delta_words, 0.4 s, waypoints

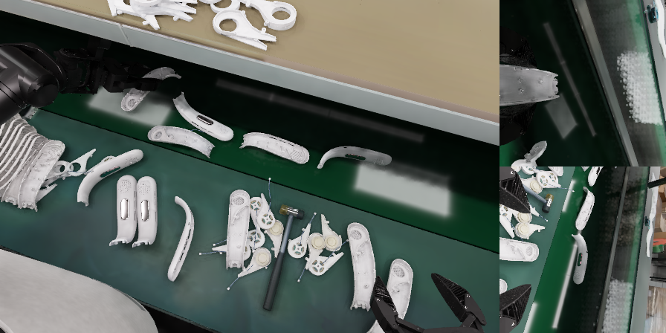R 268 544 38, -3 58 81, 100 0 4, 92. L -283 697 602, 58 63 51, 66 1 -75, 46. Camera 759, 0 91 40, 100 0 0

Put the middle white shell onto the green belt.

L right 1 down 22 near 2 tipaway 0 close 12
